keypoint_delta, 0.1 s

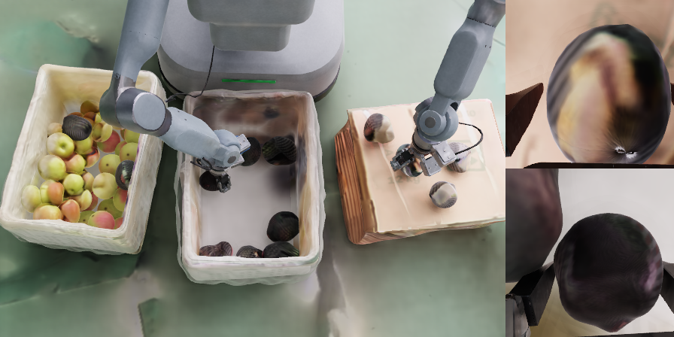R -84 1884 644, -11 99 2, 55 8 -83, 78. L 474 1702 637, 1 100 1, -89 2 -46, 99. Camera 1924, 2 94 34, 100 -2 0

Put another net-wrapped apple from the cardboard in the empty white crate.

R500500500506502490494500509 L500500500504500502496500498
